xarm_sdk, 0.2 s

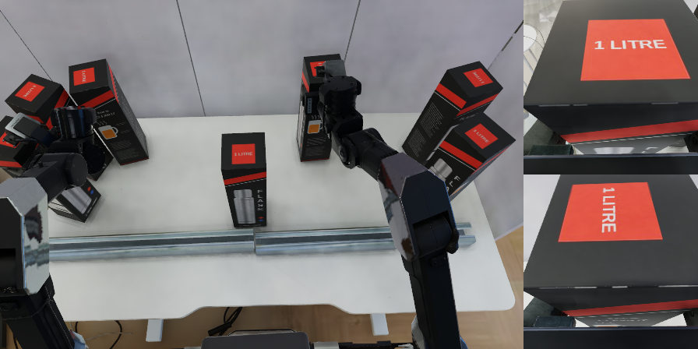R 611 -164 254, 94 6 -32, 7 -100 1, 84. L 446 485 262, 30 91 -29, 94 -33 -4, 87. Camera 21 -11 891, 49 0 -87, -3 -100 -1
right.set_servo_cartesian([611.0, -164.3, 254.4, 177.4, -71.1, 6.2])
right.set_gripper_position(738)
left.set_servo_cartesian([446.4, 485.3, 261.9, -173.1, -72.9, 64.3])
left.set_gripper_position(764)

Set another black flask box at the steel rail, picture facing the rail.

right.set_servo_cartesian([611.7, -163.6, 275.1, 180.0, -74.1, 3.8])
right.set_gripper_position(675)
left.set_servo_cartesian([445.6, 486.1, 275.1, -178.6, -74.2, 70.2])
left.set_gripper_position(703)
